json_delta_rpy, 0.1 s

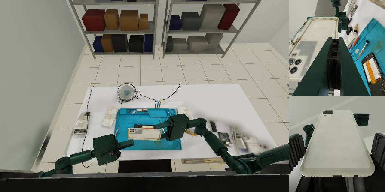R 244 -64 233, -27 94 20, -41 8 -91, 78. L 196 67 226, 29 -94 -19, -40 5 -91, 1. Base. Camera 61 -1 847, 56 0 -83, -1 -100 -1

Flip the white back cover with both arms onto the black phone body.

{"right": {"position": {"x": -0.1, "y": -0.2, "z": 1.0}, "rotation": {"roll": -0.1, "pitch": -3.8, "yaw": 0.0}, "grip": 0.90}, "left": {"position": {"x": 0.9, "y": -0.1, "z": -2.0}, "rotation": {"roll": 0.1, "pitch": -3.7, "yaw": 0.0}, "grip": 0.00}}
